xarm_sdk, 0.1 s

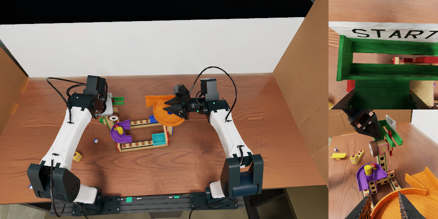R 317 -65 301, 20 94 -29, 98 -21 0, 29. L 352 215 245, 51 8 -85, 11 -99 -2, 44. Camera -150 -30 964, 56 -2 -83, -4 -100 0
right.set_servo_cartesian([316.7, -64.7, 301.1, -179.9, -73.4, 77.6])
right.set_gripper_position(244)
left.set_servo_cartesian([352.1, 214.5, 245.4, -178.4, -31.3, 5.4])
left.set_gripper_position(366)

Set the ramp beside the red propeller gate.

right.set_servo_cartesian([316.7, -64.6, 301.1, -180.2, -73.4, 77.9])
right.set_gripper_position(245)
left.set_servo_cartesian([349.0, 219.6, 244.4, -178.2, -30.6, 5.1])
left.set_gripper_position(0)
